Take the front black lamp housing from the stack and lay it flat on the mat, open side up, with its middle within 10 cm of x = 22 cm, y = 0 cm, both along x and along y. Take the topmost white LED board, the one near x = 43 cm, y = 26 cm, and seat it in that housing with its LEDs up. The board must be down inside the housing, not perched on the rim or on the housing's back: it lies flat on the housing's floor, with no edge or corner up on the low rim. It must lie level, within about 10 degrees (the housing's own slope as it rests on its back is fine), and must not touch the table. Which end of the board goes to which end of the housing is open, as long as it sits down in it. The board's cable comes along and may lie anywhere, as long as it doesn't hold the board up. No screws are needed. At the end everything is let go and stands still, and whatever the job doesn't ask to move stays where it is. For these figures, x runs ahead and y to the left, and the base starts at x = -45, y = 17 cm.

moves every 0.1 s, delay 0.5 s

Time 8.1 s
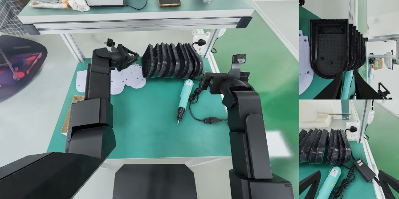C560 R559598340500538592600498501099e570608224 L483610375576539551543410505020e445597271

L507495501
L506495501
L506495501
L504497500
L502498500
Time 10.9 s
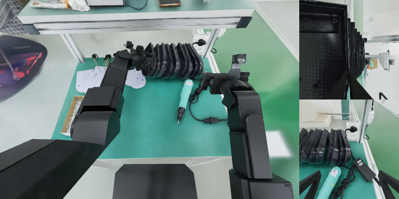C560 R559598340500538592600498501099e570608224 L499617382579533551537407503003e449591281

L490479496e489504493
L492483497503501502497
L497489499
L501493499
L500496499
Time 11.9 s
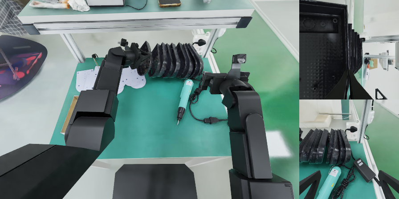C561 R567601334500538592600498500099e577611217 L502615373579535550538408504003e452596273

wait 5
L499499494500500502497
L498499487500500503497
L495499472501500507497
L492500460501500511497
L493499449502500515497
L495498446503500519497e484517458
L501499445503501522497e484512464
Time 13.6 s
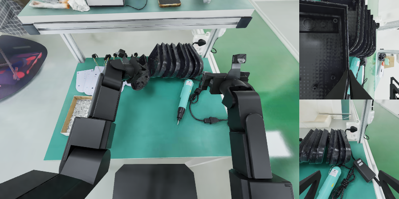C561 R567601334500538592600498500099e577611217 L499618349567556549561421507003e449606253

L522525461500502517497
L524526461499501515497
L522522470499501511497
L521520477498502508497
L510517490499500505497
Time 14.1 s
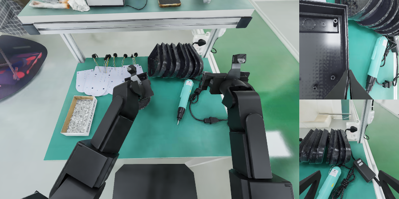C561 R567601334500538592600498500099e577611217 L503629324536579549590456505003e447610239

L507514496
L505510498e502499503
L505506499e501499505
L503503500
L501502502
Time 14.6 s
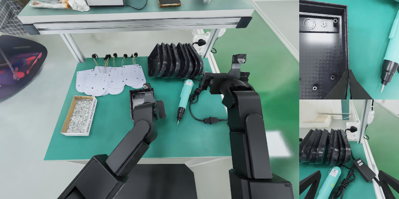C561 R567601334500538592600498500099e577611217 L508638311521585548596474503003e450611234

L501502503
L501502503
L501502502
L500502502
hold
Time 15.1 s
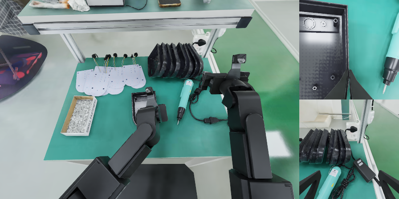C561 R567601334500538592600498500099e577611217 L510641310521585548596474504003e451611233

hold
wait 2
L500501499499500501514
L500501499499500501511
L500500500500500500509
hold
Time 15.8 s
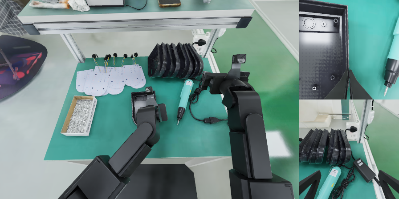C561 R567601334500538592600498500099e577611217 L510641310521585548597474504003e451611234

hold
hold
L500495500
L500491500
L493485505500500501540
L486479510500501501540
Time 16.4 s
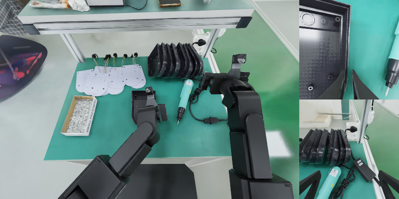C561 R567601334500538592600498500099e577611217 L510642310520586547597475504012e451611234

L470478521500502502540
L452483528499502504540
L438488535498502506540
L435489538498502506528
L433492538497502506512
L431495537496501507500
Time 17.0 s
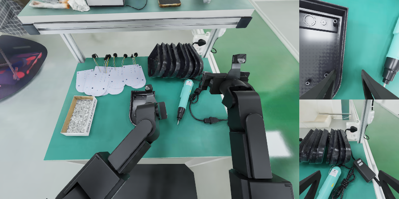C561 R567601334500538592600498500099e577611217 L508639310521588543597476503051e448610237

L431496536495501508500
L432496535495501507500e458468527
L431495536495501507500e460465527
L428495536495502509500
L435498532494502507500
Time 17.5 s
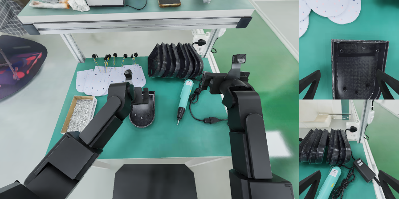C561 R567601334500538592600498500099e577611217 L483635325517592534599483497098e430602249

L437500530494501507500
L445506524495499506500
L456510519496499504500e488476517
L476517508497499502500e494485511
L483519503499499504500
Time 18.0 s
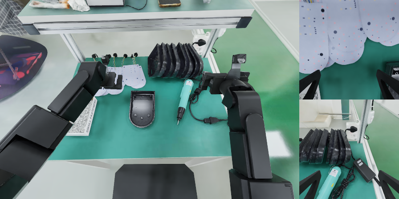C561 R567601334500538592600498500099e577611217 L453634341509597524599493492098e413589261

L493514499
L498510498
L501504499
hold
hold
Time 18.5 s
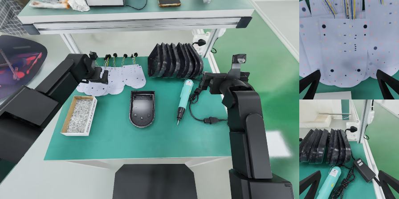C561 R567601334500538592600498500099e577611217 L435639351503598518600499492098e408580269

hold
hold
hold
hold
L502502500
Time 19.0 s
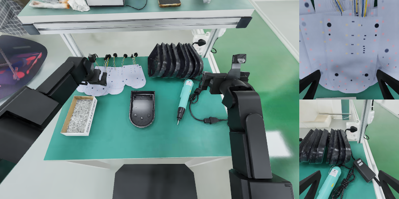C561 R567601334500538592600498500099e577611217 L432642351501598518600500493098e408579269

L504505500
L504508499
L505510499
L505510498
L505509498
L504507498
L504505498
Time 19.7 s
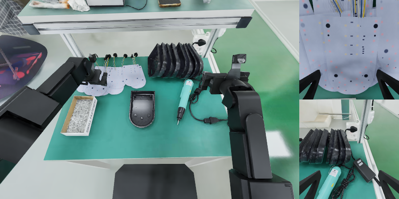C561 R567601334500538592600498500099e577611217 L433643351501598519600500492098e408580269

L504504498
L504503498
L504503498
L504503498
L503503498
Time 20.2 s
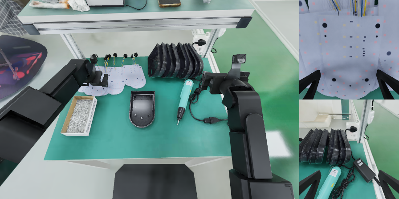C561 R567601334500538592600498500099e577611217 L433645351501598519600500492098e409580270

L501502499
hold
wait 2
L500501499499501500486
L500501499499501500486
L500501499500500500491
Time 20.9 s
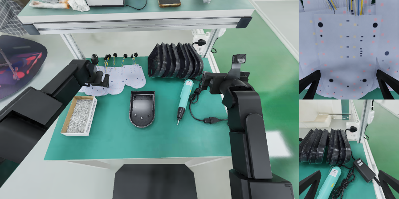C561 R567601334500538592600498500099e577611217 L434645351502598519600500492098e410580270

L500501499500500500494
L500501499499500500494
L500501499499500500494
L499497499500500500504
L499493499
L500485500
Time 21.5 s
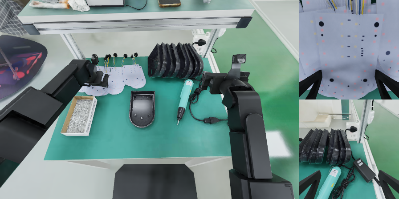C561 R567601334500538592600498500099e577611217 L434646351502598519600500491091e410580270

L499476501
L499475504
L498474507504501500500
L493480507503500500500
L492483507504500500500e490490501
L492486507503499500500
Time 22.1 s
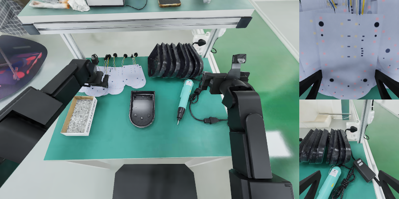C561 R567601334500538592600498500099e577611217 L435644349502599515600499492091e409580270

L491485507503500502500
L493483510504500501500
L494483510504500501500
L494486507503500500500
L497492504
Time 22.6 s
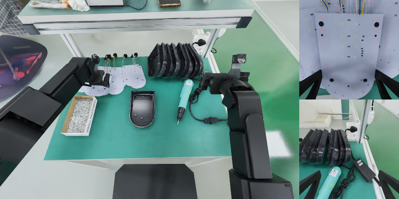C561 R567601334500538592600498500099e577611217 L436643348503599514600498491091e409580269

L498497501
hold
hold
hold
hold
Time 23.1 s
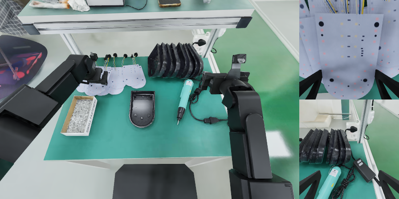C561 R567601334500538592600498500099e577611217 L435639350502599517600500491091e407578270

hold
hold
hold
hold
hold
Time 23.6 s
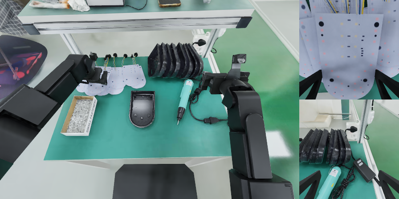C561 R567601334500538592600498500099e577611217 L435639350502598517600499491091e407578270

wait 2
L505497500
L509494499
L522488498502499500500
L532484496503498500500
L545483491503500500500
L555486486502500499500e513506505
L563495476502501498500e515510503
L561498470502502498500
L561501464503500498500
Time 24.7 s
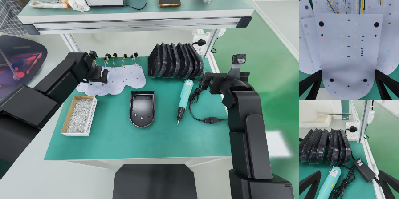C561 R567601334500538592600498500099e577611217 L437635350501598518600500495091e407578270

L563507456502500498500
L564509453502501498500e523516498
L562506455502500497500e524512503
L559504457502501499500
L561503458503500498500
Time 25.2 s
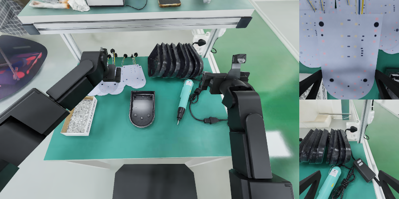C561 R567601334500538592600498500099e577611217 L455628342498597524600501502091e412581271

L558510457501501497500
L550514460e532510505
L534515473500501499500e523506504
L524514484
L515511493
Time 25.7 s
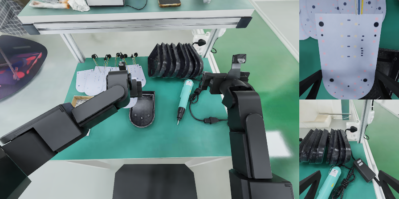C561 R567601334500538592600498500099e577611217 L481629323496595530599501510091e423588270

L509513493
L505511493
L505505496
L507503497
L507503497
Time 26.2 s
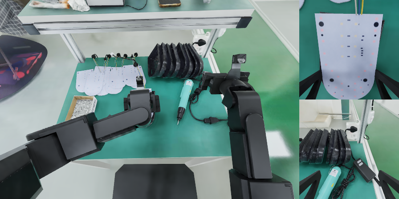C561 R567601334500538592600498500099e577611217 L494634312498595532600499509091e432592271

L507503497
L507503497
L505502497
L502501498
hold
hold
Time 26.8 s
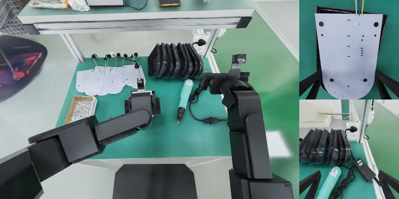C561 R567601334500538592600498500099e577611217 L494636311497595531600500509091e433594269

hold
hold
hold
hold
L497502501500502500500
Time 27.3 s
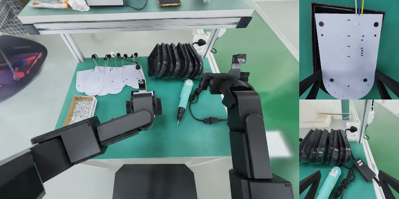C561 R567601334500538592600498500099e577611217 L496637311498595530600499509091e434595269

L494504501500505500500
L489506501500507500500
L485506502501508500500
L483505502501504501500e482492501
L488505501e488492505
L494502503
L494503502
L493502501
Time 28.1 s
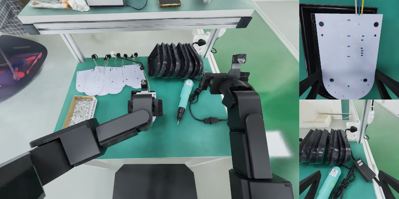C561 R567601334500538592600498500099e577611217 L496639311503595531600498498091e432595267

L493502501
L493502501
L493502501
L493502501
L493502501
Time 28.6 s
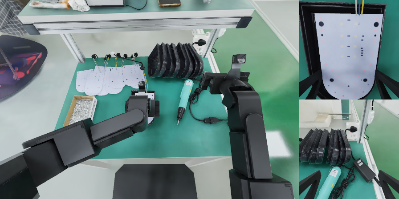C561 R567601334500538592600498500099e577611217 L495641311504595531600497498091e429594267

L493502500
L494502500
hold
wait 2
L500500500500500500514
L500500500500500500505
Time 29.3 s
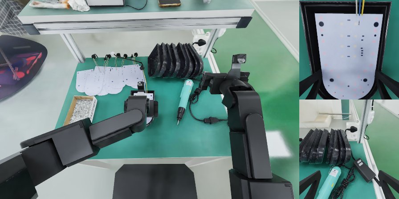C561 R567601334500538592600498500099e577611217 L493641312502595531600498498091e428594267

hold
hold
hold
hold
L500497500
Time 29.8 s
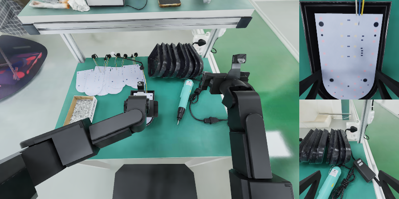C561 R567601334500538592600498500099e577611217 L493641312502595531600498498095e428594267

L500494500
L499482501503501500500
L499470504506501500500
L498458506511501499500e488482517
L498453508515502498500
L499463504512503498500
L501474500508503497500
L504484500505502498500
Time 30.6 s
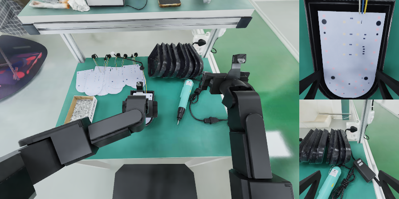C561 R567601334500538592600498500099e577611217 L491640311500595531600500499095e427592268

L504489501503501498500
L505492502
L505493501
L505493501
L505493501
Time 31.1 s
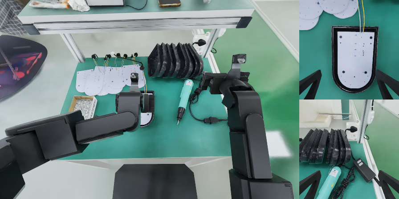C561 R567601334500538592600498500099e577611217 L488626313500589545600500498095e423587273

L504493501
L503495501
L503496501
L502498501
L501498501
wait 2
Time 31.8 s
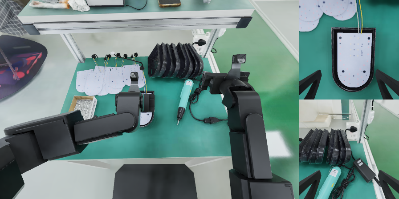C561 R567601334500538592600498500099e577611217 L489625313502589546600500497095e422586273

hold
hold
hold
hold
hold
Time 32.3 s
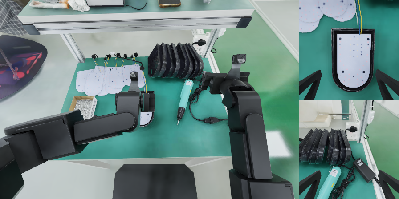C561 R567601334500538592600498500099e577611217 L489624313502588547600499498095e422586273

hold
hold
hold
hold
hold
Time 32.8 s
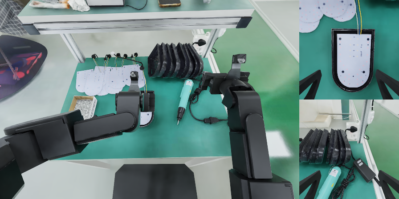C561 R567601334500538592600498500099e577611217 L489624313502588547600499498095e422586273

done
